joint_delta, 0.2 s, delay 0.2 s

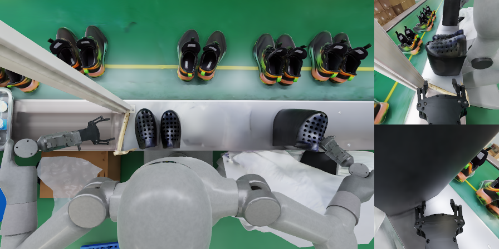R joints -66 62 38 -60 52 -50 69, 213 -570 45, 68 53 -51, 72 -59 35, 70. L joints 75 53 -61 -122 -43 -8 -74, 202 265 161, 25 -83 -50, -97 -22 -10, 70. Camera 173 -11 989, 6 -3 -100, -1 -100 3

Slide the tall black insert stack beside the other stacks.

R424507549393415489477500
